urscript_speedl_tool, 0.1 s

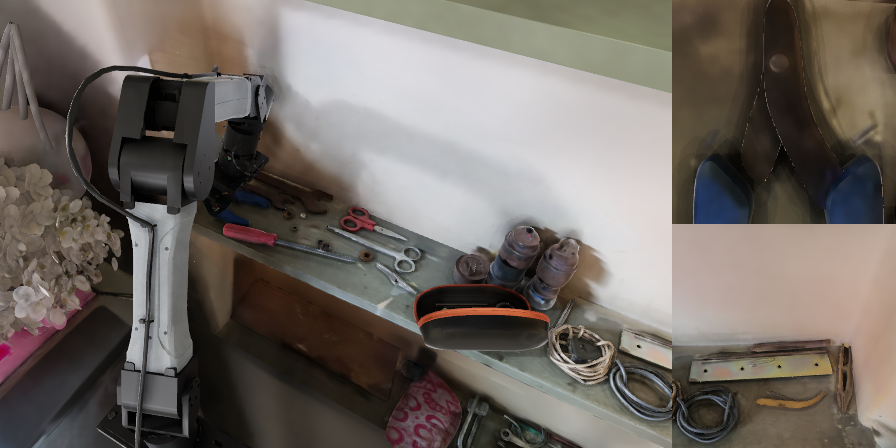R 506 387 172, 39 54 75, 88 2 -48, 98. L -197 661 683, -31 94 13, 44 2 90, 94. Camera 1149, 0 74 68, 100 -1 0

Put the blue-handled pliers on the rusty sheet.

speedl(in_tool([0.000, 0.000, 0.000, 0.00, 0.00, 0.00]), a=5) # right
rq_move(0) # right
speedl(in_tool([-0.004, 0.000, 0.033, 0.00, 0.00, 0.00]), a=5) # left
rq_move(13) # left
